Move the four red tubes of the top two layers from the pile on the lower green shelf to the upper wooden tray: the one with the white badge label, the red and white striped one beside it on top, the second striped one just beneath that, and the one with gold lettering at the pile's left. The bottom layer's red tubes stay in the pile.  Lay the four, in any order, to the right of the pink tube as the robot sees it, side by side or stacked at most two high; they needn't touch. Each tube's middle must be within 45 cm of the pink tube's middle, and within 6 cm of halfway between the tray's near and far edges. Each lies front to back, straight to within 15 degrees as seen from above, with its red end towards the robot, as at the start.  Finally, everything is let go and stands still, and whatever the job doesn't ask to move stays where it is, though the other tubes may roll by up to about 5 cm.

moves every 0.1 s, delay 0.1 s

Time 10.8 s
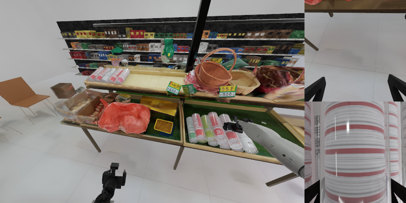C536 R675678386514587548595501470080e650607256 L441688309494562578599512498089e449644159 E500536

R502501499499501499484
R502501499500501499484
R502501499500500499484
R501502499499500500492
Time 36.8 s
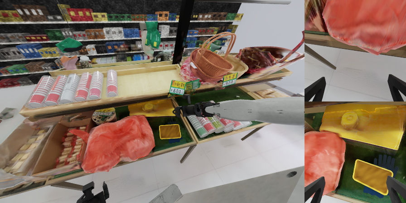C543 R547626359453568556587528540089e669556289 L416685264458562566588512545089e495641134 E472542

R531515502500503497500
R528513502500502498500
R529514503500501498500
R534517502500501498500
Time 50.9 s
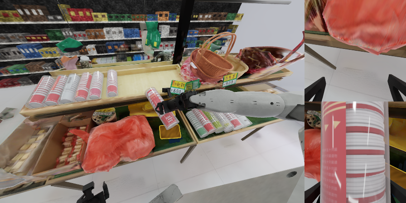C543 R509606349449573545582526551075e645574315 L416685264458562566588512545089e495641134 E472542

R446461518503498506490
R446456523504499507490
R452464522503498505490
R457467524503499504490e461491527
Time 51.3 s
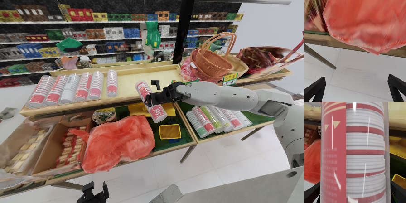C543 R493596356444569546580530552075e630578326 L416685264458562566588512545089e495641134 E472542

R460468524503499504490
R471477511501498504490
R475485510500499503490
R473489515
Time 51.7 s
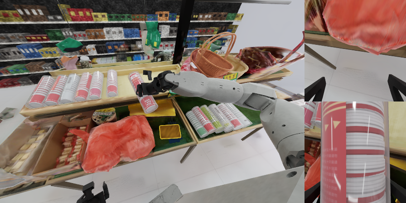C543 R482588364442566547579532552075e618575333 L416685264458562566588512545089e495641134 E472542

R471486525500501502490e470491515
R475485515e478489512
R476484515500500502490
R475485520500502502490
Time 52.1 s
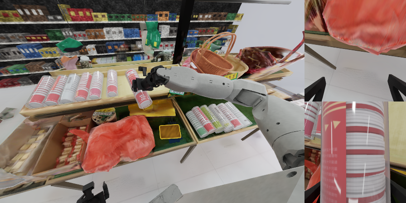C543 R475585372442566548580534550075e611574336 L416685264458562566588512545089e495641134 E472542

R474488529499504502490
R478491517
R477492515500500502490
R474493520500501501490e474492508
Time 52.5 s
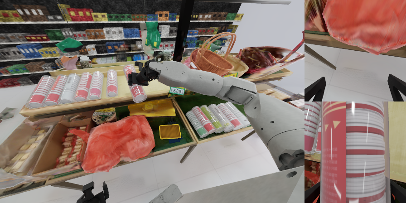C543 R468582382444566550582536545075e602573339 L416685264458562566588512545089e495641134 E472542

R473494529500503501490e469491509
R476491519
R475492515500500502490
R473499518499500501490
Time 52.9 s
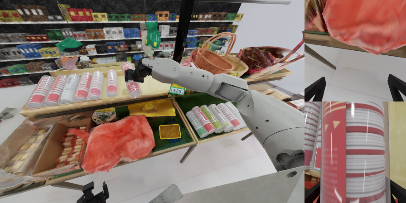C543 R461582393446566552584537541075e592571342 L416685264458562566588512545089e495641134 E472542

R471503526498502500490
R476502516
R475502514499499500490
R472503517498499500490
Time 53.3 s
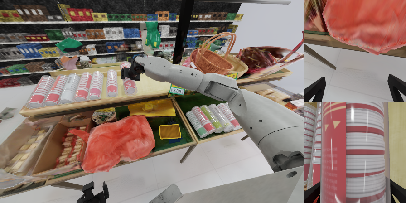C543 R454584402448568552585537537075e583571343 L416685264458562566588512545089e495641134 E472542

R473506527498502500490
R477504516e469506499
R477508511498499500490e470509497
R477516514497500500490
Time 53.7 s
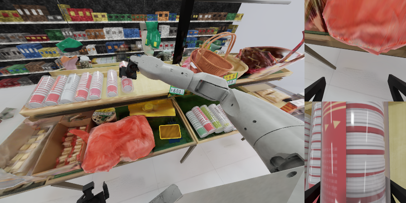C543 R447587412450569552587537533075e572572343 L416685264458562566588512545089e495641134 E472542

R478523519497502499490
R484517509
R488514501499499498490
R489512498e487511496
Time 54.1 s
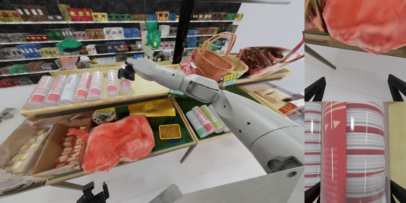C543 R442594418453572551588537529075e563574342 L416685264458562566588512545089e495641134 E472542

R493514501500499498490e488512495
R493516498
R493515495499499498490
R492506495
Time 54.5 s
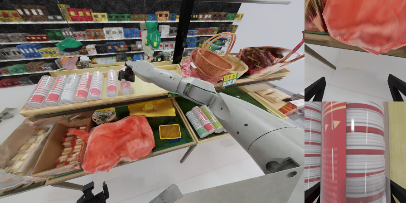C543 R443599421455573551589535528075e560577341 L416685264458562566588512545089e495641134 E472542

R492502496
R493503496501499500490
R494506496
R494508496500499499490
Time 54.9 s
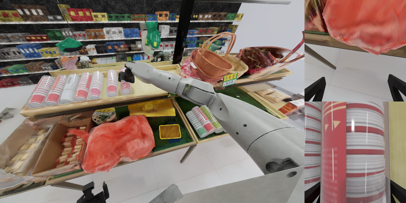C543 R442601421456574552590534527075e559578341 L416685264458562566588512545089e495641134 E472542

R493507495
R493503495
R494501495
R494501495
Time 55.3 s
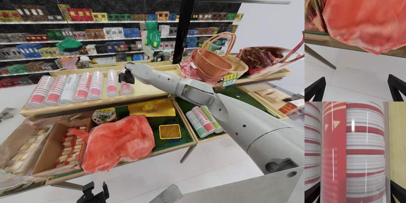C543 R442603421457574552590533527075e559578340 L416685264458562566588512545089e495641134 E472542

R494501495
R494501495
R495501495
R496501497
R498501498
R499500498
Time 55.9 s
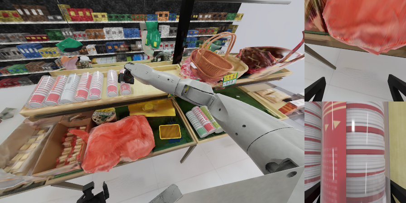C543 R441603420456574551590533528075e558578340 L416685264458562566588512545089e495641134 E472542

hold
hold
hold
hold
R501500501500500499515
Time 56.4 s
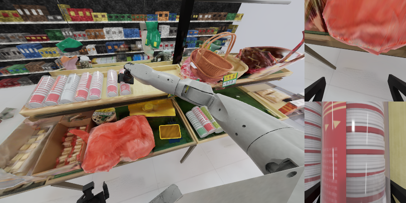C543 R440603420456574551590533528075e558578340 L416685264458562566588512545089e495641134 E472542

R500500500500500499515
R501500501501500500512
hold
hold
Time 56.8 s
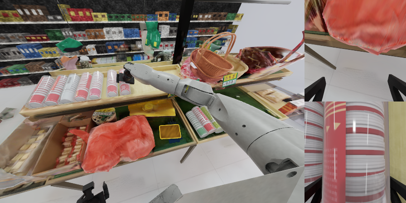C543 R440603419456573552590534529089e558578340 L416685264458562566588512545089e495641134 E472542

hold
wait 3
R507493495
R513485490
R522474482501499501500
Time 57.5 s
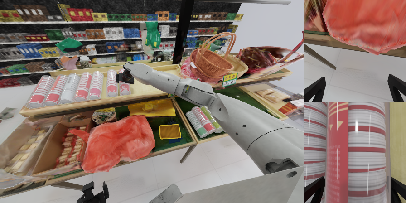C543 R441600417455573551589533530089e562578341 L416685264458562566588512545089e495641134 E472542

R528467479503498502500
R529475475503496502500
R528488474503495502500
R526497472503495501500
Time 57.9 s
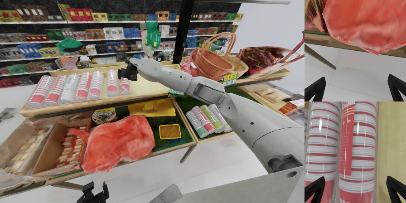C543 R449589409451570552587535535089e573577342 L416685264458562566588512545089e495641134 E472542

R520502479501497500500
R519500479501497500500
R521498476502497500500
R522496467503495501500
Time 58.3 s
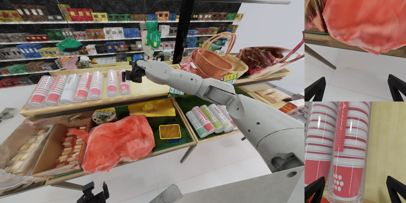C543 R458588398448568551585534541089e587578341 L416685264458562566588512545089e495641134 E472542

R519499479501497500500
R522502482
R526502480501500500500
R527502470e537493493
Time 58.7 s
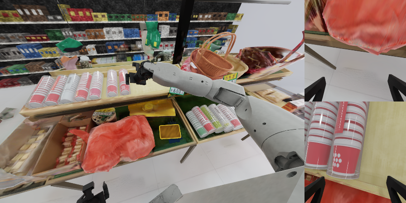C543 R466587389446567551583533544089e598578339 L416685264458562566588512545089e495641134 E472542

R522504481e529490495
R525506486
R527501486
R529504476
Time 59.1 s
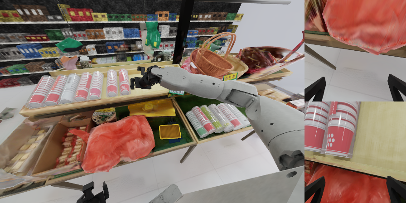C543 R474590382446567551583533544089e607577337 L416685264458562566588512545089e495641134 E472542

R524508484
R525513486
R528515485500501499500e530492488
R530516478e534491486
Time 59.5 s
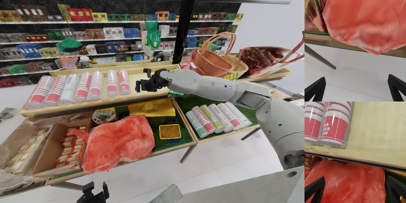C543 R483592375446566552583533544089e618575333 L416685264458562566588512545089e495641134 E472542

R526511488
R525506491501502499500
R528511489
R531517481
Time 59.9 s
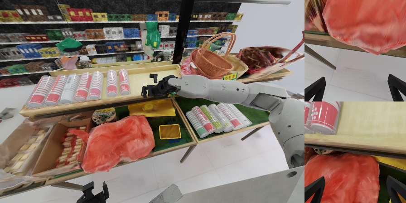C543 R493596368447566553584532544089e629573327 L416685264458562566588512545089e495641134 E472542

R526517488
R527517492500502498500
R528516491
R531518485500501499500
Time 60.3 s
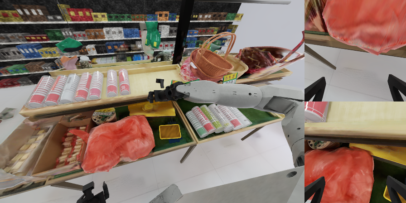C543 R502602365448567553585531543089e638572322 L416685264458562566588512545089e495641134 E472542

R528516491
R528516494
R529516494500501499500
R534518492
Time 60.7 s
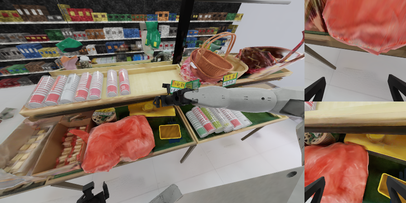C543 R512607361449567554585531543089e647569315 L416685264458562566588512545089e495641134 E472542

R529516495
R529514497500502498500
R531515498
R535518496500501499500
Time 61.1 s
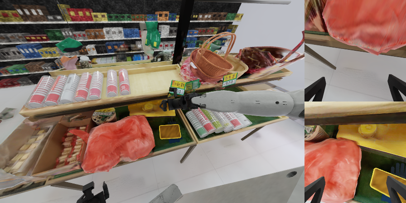C543 R523613360451568554586529542089e655565307 L416685264458562566588512545089e495641134 E472542

R531515499500502498500
R529514500500502498500
R529515499500501499500
R535518499500502498500
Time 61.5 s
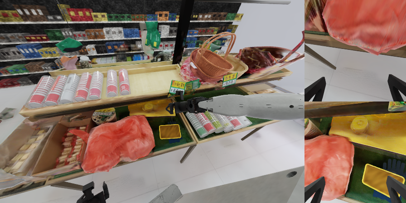C543 R534618359452568555587528541089e662561299 L416685264458562566588512545089e495641134 E472542

R531515500500503497500
R529513501
R530515501500501499500
R536518501
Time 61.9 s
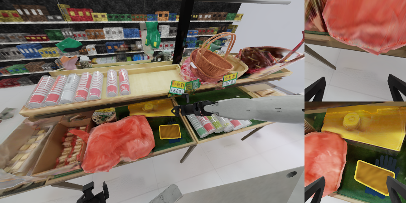C543 R545624358453569555587527541089e667555291 L416685264458562566588512545089e495641134 E472542

R532515503500503497500
R529513503501502497500
R531514503
R535517502500501498500
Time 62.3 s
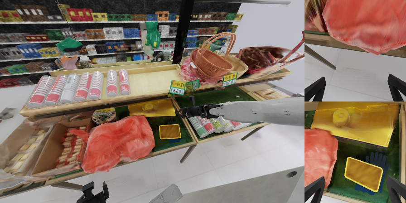C543 R556630359455569557588525540089e671551285 L416685264458562566588512545089e495641134 E472542

R533514504499503497500
R531512505500503498500
R531513504
R536516504500501498500
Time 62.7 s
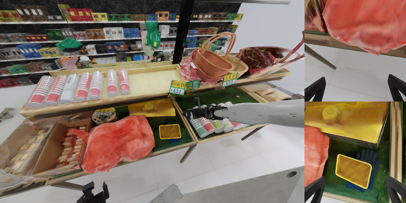C543 R566634361458570558590523537089e673547280 L416685264458562566588512545089e495641134 E472542

R532513504500502497500
R530510505500502497500
R531510504500502498500
R537513504
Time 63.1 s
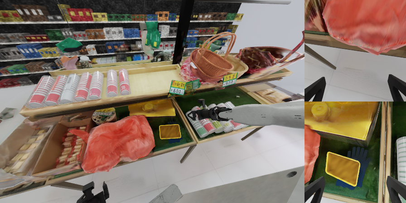C543 R578639363461571559591521535089e674544276 L416685264458562566588512545089e495641134 E472542

R531511504
R532509506500502497500e500487496
R532510506500502498500e500488497
R538514504500502498500
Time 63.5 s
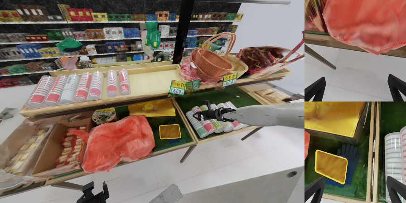C543 R589642365463572559592519534089e675541273 L417685264458562566588512545089e495641134 E472542

R534514502499502497500
R533509504500502497500
R531507507501502498500
R536511506
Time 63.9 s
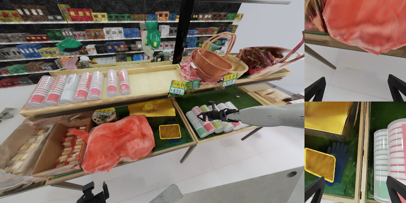C543 R601647367466572560593517532089e675538272 L417685264458562566588512545089e495641134 E472542

R531510503499502498500
R531508504499502498500
R532508506500502498500
R537511507500502497500
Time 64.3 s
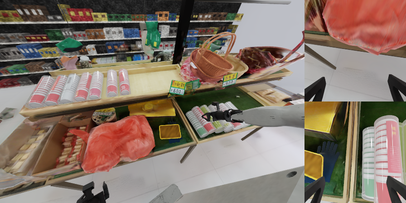C543 R612650369468573561594516530089e675537271 L417685264458562566588512545089e495641134 E472542

R531509504500502497500
R529508504500501498500
R531508505500501499500
R539510507500503498500
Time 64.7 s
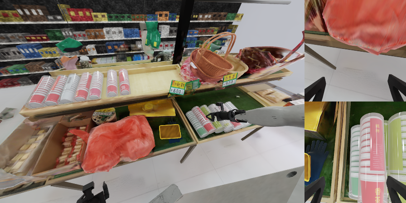C543 R624653371471574561595514528089e675536270 L417685264458562566588512545089e495641134 E472542

R531509505500503497500e498496505
R527508504e498496506
R531510503499501498500
R540513504498503497500
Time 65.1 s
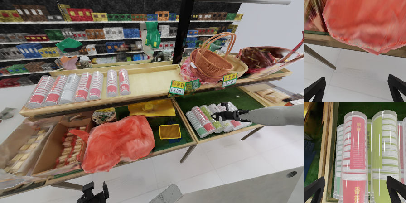C543 R636656374475574562596511526089e675535271 L417685264458562566588512545089e495641134 E472542

R530508505499502498500
R526507504499501499500
R529508505499502499500
R537511506499503498500
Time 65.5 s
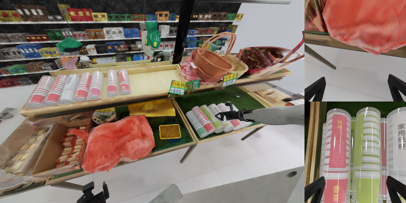C543 R648659377478575562597509524089e675536272 L417685264458562566588512545089e495641134 E472542

R529508504500502498500
R527507505500501498500
R529507506499502498500e497502510
R537509508499503498500e496504511
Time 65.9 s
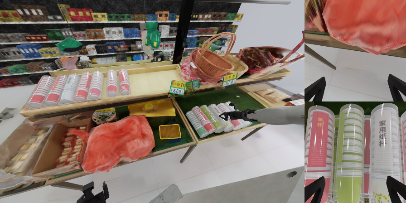C543 R660661379481576563598507521089e675538274 L417685264458562566588512545089e495641134 E472542

R530509503499502498500
R531508503499502497500
R530508504
R536508507499502498500
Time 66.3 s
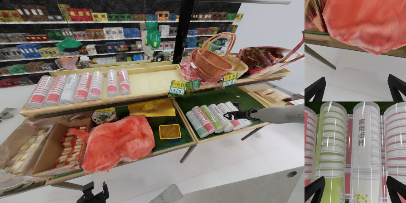C543 R673664382485576563598505518089e674540277 L417685264458562566588512545089e495641134 E472542

R529506505499502498500
R527506505499502498500
R527506506499502499500
R529507506499502498500
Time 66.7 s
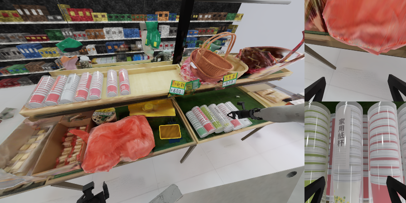C543 R685665385489577563599502515089e673543279 L417685264458562566588512545089e495641134 E472542

R525506504
R514504502500501499500
R512504501
R510503501499501500500
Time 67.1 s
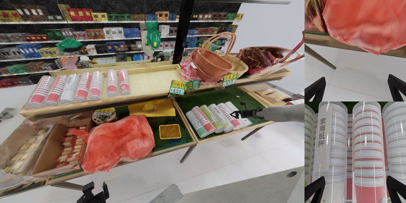C543 R692666387491577563599501514089e673546281 L417685264458562566588512545089e495641134 E472542

R512503502
R510502501
R509503501500501499500
R508504500
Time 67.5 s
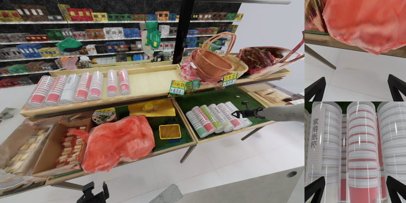C543 R696667388492577563599500513089e672548282 L417685264458562566588512545089e495641134 E472542

R507503500
R508502501
R506502500
R503502499
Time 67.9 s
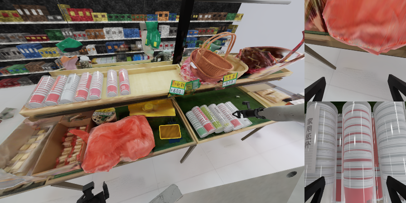C543 R700667388493577563599499512089e672549282 L417685264458562566588512545089e495641134 E472542

R500502498
R499502498
R500501498
hold
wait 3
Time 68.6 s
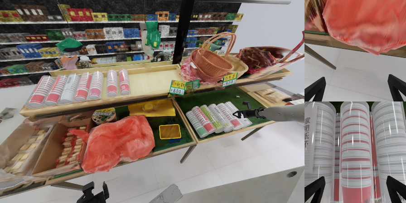C543 R700667388493577563599500512089e672551283 L417685264458562566588512545089e495641134 E472542

hold
R500509502496500499500
R500517504492500499500
R498529510490499499500
R494535515490499499500
R494538516493499499500
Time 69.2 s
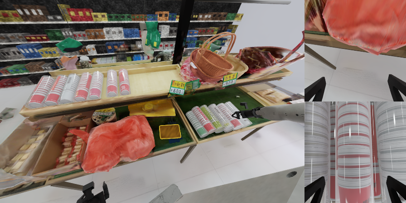C543 R702677390495585552599499512089e669558287 L417685264458562566588512545089e495641134 E472542

R492538518
R494532517
R495527516
R496521512
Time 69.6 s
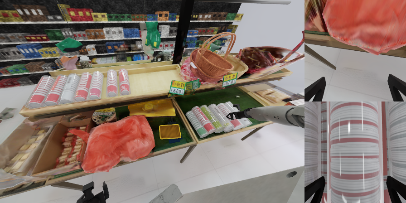C543 R698689396493586550599500513089e663572294 L417685264458562566588512545089e495641134 E472542

R498516510
R498509505500500500492
R499504502500500499492
R497502500500500500484
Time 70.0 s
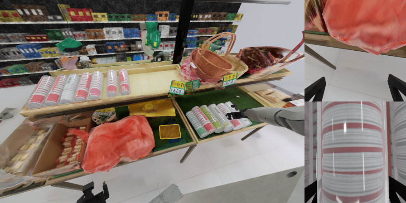C543 R699692399494586550599500513085e660579297 L417685264458562566588512545089e495641134 E472542

R499502500500500500484
R500502500500501499484
R499502500500501499484
R500502500500501499492
